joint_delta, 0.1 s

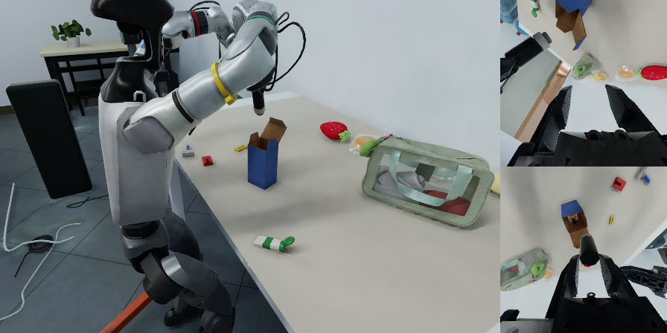R joints -132 -49 83 15 22 -42 84, 277 2 286, 26 26 -93, -15 96 23, 29. L joints -136 62 -133 40 65 -52 64, 361 127 278, 33 -69 -64, 59 68 -43, 50. Camera -60 -638 483, 38 77 -50, 90 -45 0

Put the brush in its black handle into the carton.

R501489530413438510455471 L506497503525484436486501
